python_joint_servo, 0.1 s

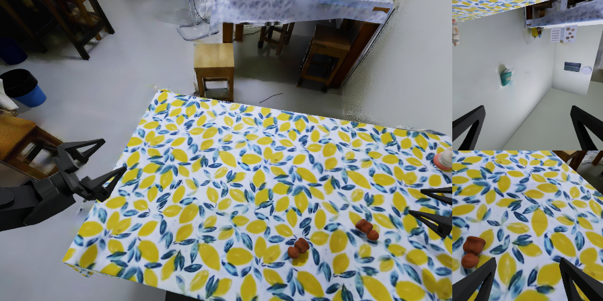R joints -18 79 77 -73 -42 21 -34, 379 -488 118, 58 52 -63, 72 -69 9, 73. L joints 54 -72 -116 97 -123 -1 -53, 449 300 234, 70 -72 -4, 72 69 4, 99. Torso joints 20. Base. Camera 219 24 646, 52 1 -86, 1 -100 0
right.servo_j([-0.321, 1.376, 1.348, -1.267, -0.731, 0.375, -0.594])
right.gripper.move(0.073)
left.servo_j([0.938, -1.261, -2.016, 1.692, -2.151, -0.010, -0.933])
left.gripper.move(0.099)
torso.move(0.020)
base.move(0.000, 0.000, 0.000)

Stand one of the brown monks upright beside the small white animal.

right.servo_j([-0.254, 1.376, 1.373, -1.336, -0.781, 0.271, -0.622])
right.gripper.move(0.074)
left.gripper.move(0.100)
